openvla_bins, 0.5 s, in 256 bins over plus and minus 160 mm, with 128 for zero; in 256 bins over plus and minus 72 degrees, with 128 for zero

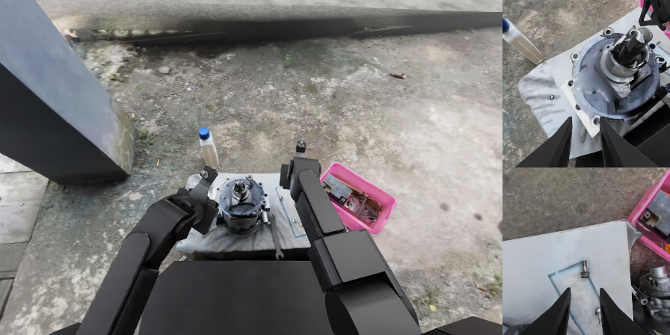R 136 51 718, 3 28 96, 99 13 -7, 29. L -102 92 570, 29 -3 96, 85 47 -24, 29. Base. Camera 934, 1 -50 -87

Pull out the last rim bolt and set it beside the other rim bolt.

128 128 128 128 128 128 74 210 132 103 122 128 130 77 128 128 128
